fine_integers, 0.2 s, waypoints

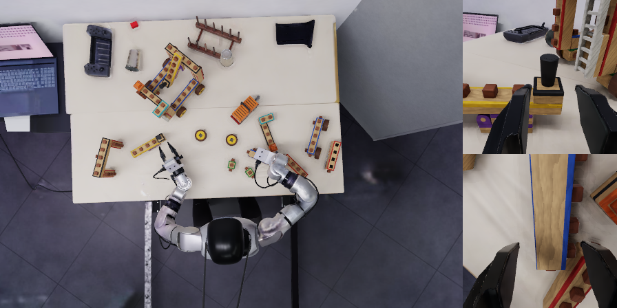R 251 -209 58, -3 1 -100, 87 -49 -4, 51. L 359 246 82, 91 41 -1, 41 -91 3, 35. Camera 240 -24 1505, 5 -1 -100, -9 -100 0
25072,-20884,5797,-26890,-15664,355,5086,35867,24605,8174,-19977,-4625,-20005,3475

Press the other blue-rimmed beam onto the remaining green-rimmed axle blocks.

25652,-20923,6037,-27082,-15774,108,5102,35880,24602,8195,-19974,-4630,-20013,3602
